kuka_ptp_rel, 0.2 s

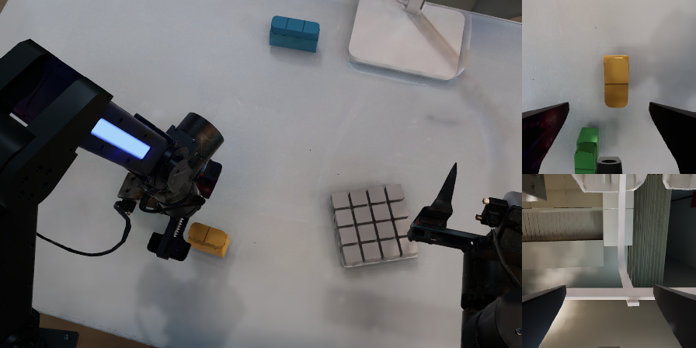R joints -3 1 2 -1 2 0, 248 -266 371, 100 -6 -7, 6 100 2, 84. L joints -30 119 47 -13 5 -107, 250 96 85, 0 -12 -99, -98 19 -2, 84. Camera -25 -47 956, 39 6 -92, 14 -99 0

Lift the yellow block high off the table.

L: PTP_REL {A1 -0.06, A2 -0.04, A3 -0.05, A4 -0.01, A5 0.00, A6 -0.12}
